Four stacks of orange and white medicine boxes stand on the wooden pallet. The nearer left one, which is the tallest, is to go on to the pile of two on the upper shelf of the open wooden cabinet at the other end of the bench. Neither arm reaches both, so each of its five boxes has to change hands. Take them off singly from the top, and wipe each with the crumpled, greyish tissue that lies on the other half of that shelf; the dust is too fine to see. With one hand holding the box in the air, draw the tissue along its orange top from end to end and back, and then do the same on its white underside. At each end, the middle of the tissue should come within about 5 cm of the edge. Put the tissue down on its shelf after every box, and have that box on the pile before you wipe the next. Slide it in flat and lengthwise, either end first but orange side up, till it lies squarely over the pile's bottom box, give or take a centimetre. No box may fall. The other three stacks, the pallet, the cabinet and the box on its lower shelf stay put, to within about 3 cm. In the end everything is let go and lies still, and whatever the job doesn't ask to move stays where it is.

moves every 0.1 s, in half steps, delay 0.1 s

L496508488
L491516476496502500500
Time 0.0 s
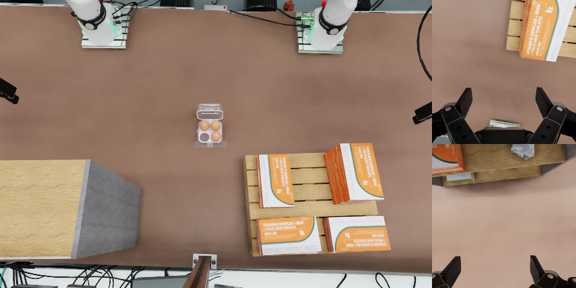C571 R361653330499600501401499510089e364590447 L641656318504600503401504485088e629592434

L477540443492504500493
L464562413486506500493
L449584383482508500488
L443598365480508503494
L438604356480508503488
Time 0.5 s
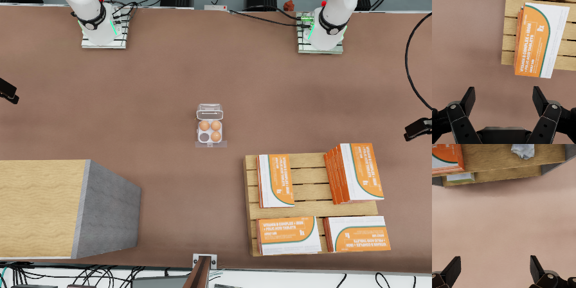C571 R361653330499600501401499510089e364590447 L636667304504600494401504489076e628596427

L438602350480508503493
L438596346480508503487
L438592342478506503494
L440584347478506503489
L444578355480506503495
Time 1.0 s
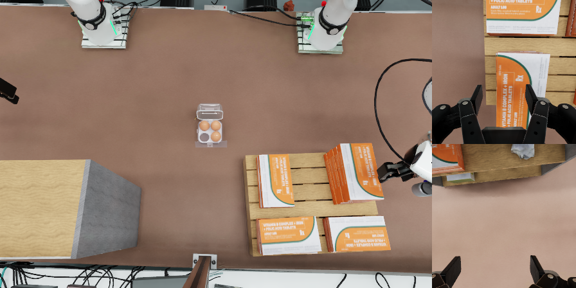C571 R361653330499600501401499510089e364590447 L625688279502598482400502496063e626607411

L459556385484504502493
L470536411488502502500
L483512442492500502500
L491494464494500500500
L493486478
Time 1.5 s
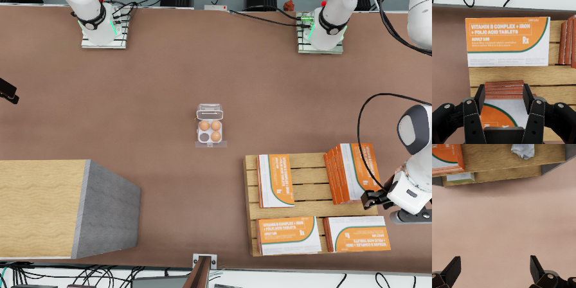C571 R361653330499600501401499510089e364590447 L620698265501597476400501498056e625618401

L496484484
L496488488
L496492490
L496496492
L496500494
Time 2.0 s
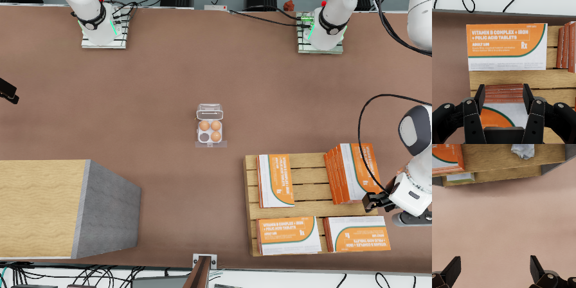C571 R361653330499600501401499510089e364590447 L619696264501597474400500498056e625619400

L498502496
hold
hold
hold
L504498504
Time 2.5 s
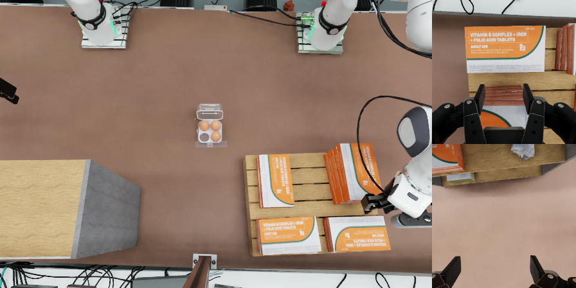C571 R361653330499600501401499510089e364590447 L619696262501597474400500498056e624620400

L504498504
L504498504
L504498504
L502498504
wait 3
R498502498 L502510502
R498504498498500500500 L500520502
R496508494494498500500 L500542502
R494510490492498500500 L500564502
R490516488488498500500 L500566500498498500500
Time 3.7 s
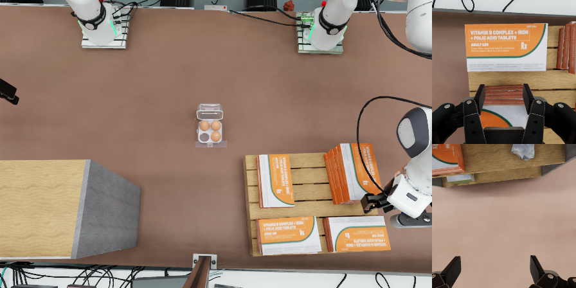C571 R361653329499600500401499510089e364590448 L619698263501597475400501498056e624620399

R486520488486496498500 L500562496
R480524489482494498500 L500540494
R476524491478494499500 L500520494
R474526493474494499500 L498504508
R476528493472492497500 L499496522
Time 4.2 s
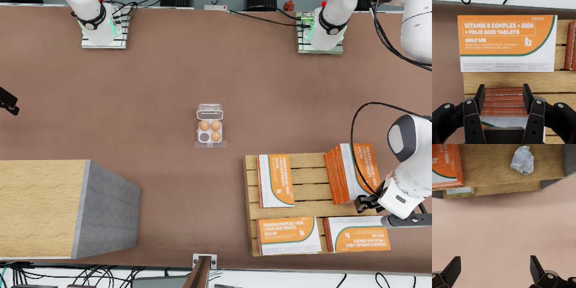C571 R358659322498599489400499509089e364590449 L619706264501597476400500497056e624621399

R476532495470492497500 L497494546
R476534493470492495500 L498492570
R478534493470492495500 L498490588
R478534491470492495500 L499490600
R478532491468492495500 L500496596
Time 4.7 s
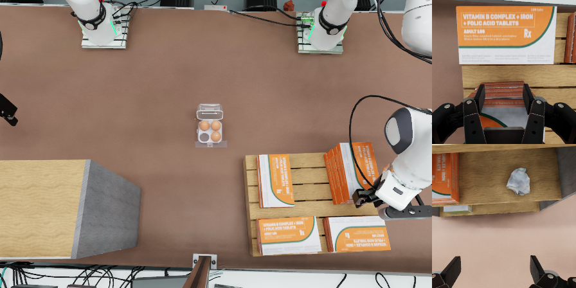C571 R354666317499596472400500505089e363589454 L619706269501597475400500497056e624616403

R480532489468492495500 L500500590
R478532491468492495500 L500504568
R478530491470492495500 L499504548
R476530489470492497500 L499504532
R476528487470494497500 L499502520
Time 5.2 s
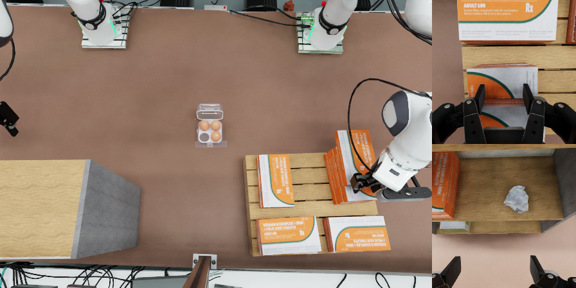C571 R349674311503589454400503500089e362588455 L619706279501597475400500497056e625608410

R478530483470494497500 L498486514
R477534479470494499500 L498472512
R477536475470494499500 L500430512494500502500
R475540471470494501500 L500392514494498506500
R475540467470494501500 L505398550487488524500
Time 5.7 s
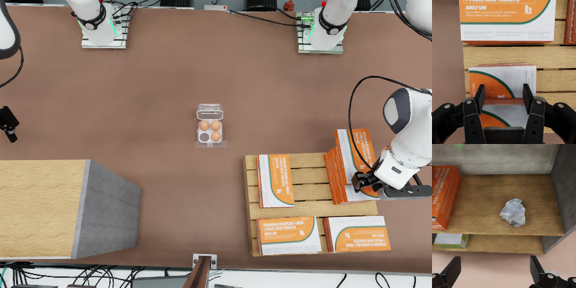C571 R345680306508576436400505494089e362589452 L619701279501596473400500497056e625605414

R473536467472494503500 L510418584479480543500
R479524471480496503500 L512458584483486536500
R479518463478496503500 L519486608479486539500
R477518457474496501500 L513494618475482543500
R475524455470494501500 L511494630469478551500
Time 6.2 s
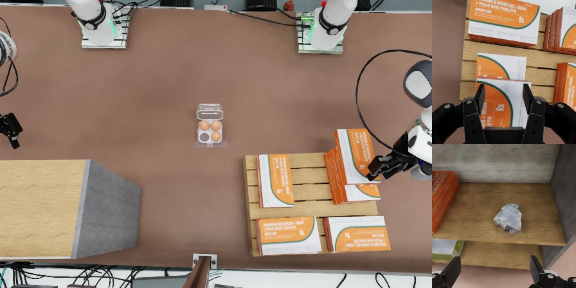C571 R341687303510566425401504490089e363591444 L621690289480590462405472485056e628596427

R471530451468494501500 L520492638467474549500
R475520459478496501500 L523492615475480531500
R473520457478496501500 L525490619475478531500
R475518457474496499500 L523486621473476537500
R479520453472494499500 L527486629469472545500
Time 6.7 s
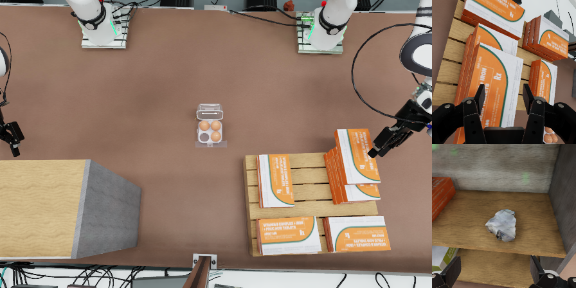C571 R338694297513554417401503486089e362594437 L622688305460572444422441480056e628589445

R475524451472496501500 L536490641469470547500
R479522449476498501500 L536486649469470551500
R485518448478498501500 L534482649469470551500
R491512454484498500500 L530490641467470553500
R491506458486500500500 L525500631467470553500
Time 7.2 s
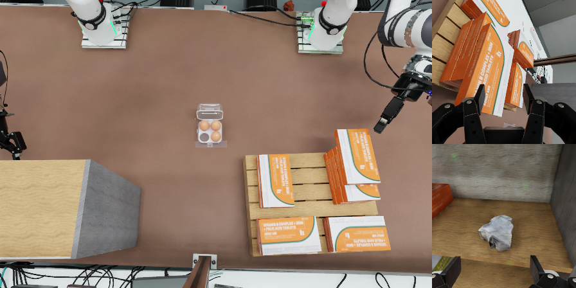C571 R337699291516543411401501483089e360598431 L626687323452547426449416480056e628586460

R491500468488500500500 L521534606467468553500
R491496474490500500500 L520566580467466551500
R490492482492502500500 L517598548471468547500
R488490486494502500500 L519628520477470543500
R488490488494502500500 L522626501487476530500
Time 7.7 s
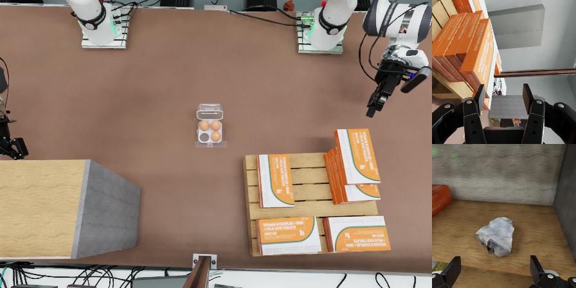C571 R337700288517540410402501482089e360600427 L627690338455509411488401496056e631587462

R490490490494502500500 L524620491495480520500
R490492492494502500500 L522590493500486508500
R490492492 L518556496500490500500
R490494492 L516530502500492496500
R494498494 L512516508500492496500
